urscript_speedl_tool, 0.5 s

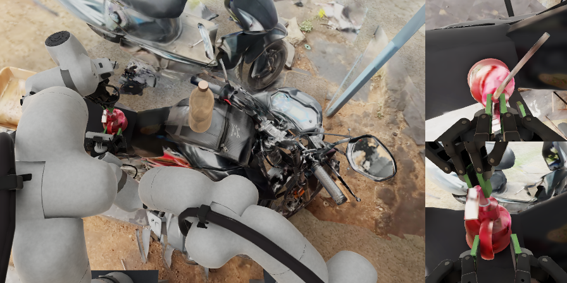R -346 1014 478, 4 37 93, 100 7 -7, 45. L -356 964 548, 11 99 -5, 95 -12 -30, 13. Camera 1928, 2 92 40, 100 -2 0

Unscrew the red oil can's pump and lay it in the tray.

speedl(in_tool([-0.001, 0.000, 0.001, 0.00, -0.01, 0.00]), a=5) # right
rq_move(242) # right
speedl(in_tool([0.001, 0.001, 0.000, 0.00, 0.00, 0.00]), a=5) # left
rq_move(255) # left
